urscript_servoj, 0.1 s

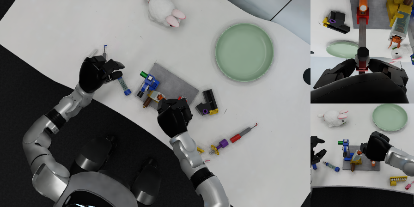R joints -76 -55 96 -14 -60 20 -9, 359 -47 159, 76 -4 -65, 3 100 -1, 20, tips -10 60 133, -10 90 131, -47 33 64. L joints -11 42 -24 10 27 -8 49, 359 165 149, 72 -55 -41, 48 -3 88, 30, tips 6 62 125, 8 99 131, 44 39 55. Camera 242 -26 1392, 6 4 -100, 50 -87 0
servoj([-1.3292, -0.9589, 1.6809, -0.2365, -1.0461, 0.3524, -0.1639]) # right
rq_move(200) # right
set_thumb([-0.010, 0.060, 0.133]) # right
set_index([-0.010, 0.090, 0.131]) # right
set_middle([-0.047, 0.033, 0.064]) # right
servoj([-0.1948, 0.7399, -0.4134, 0.1829, 0.4640, -0.1441, 0.8502]) # left
rq_move(176) # left
set_thumb([0.006, 0.062, 0.125]) # left
set_index([0.008, 0.099, 0.131]) # left
set_middle([0.044, 0.039, 0.055]) # left

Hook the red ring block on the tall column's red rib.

servoj([-1.3089, -0.9441, 1.6911, -0.2210, -1.0667, 0.3689, -0.1692]) # right
rq_move(255) # right
rq_move(166) # left
